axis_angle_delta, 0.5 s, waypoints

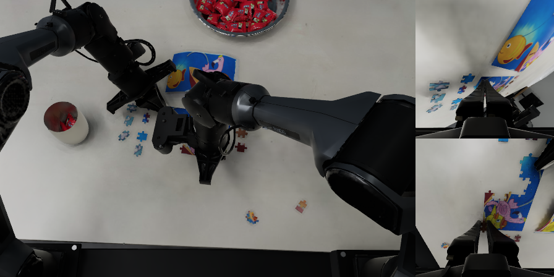R 227 -8 29, -3 -4 -100, 99 -12 -2, 13. L 329 97 17, -22 -55 -80, 36 -81 46, 0. Camera -1 -4 704, 36 1 -93, 2 -100 0

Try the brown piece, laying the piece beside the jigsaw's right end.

right position: -0.7 -5.2 -1.6; rotation: 0.82 -0.44 -0.37 1.2; gripper: 0.0
left position: 0.0 0.3 -0.6; rotation: 0.88 -0.40 -0.27 1.1
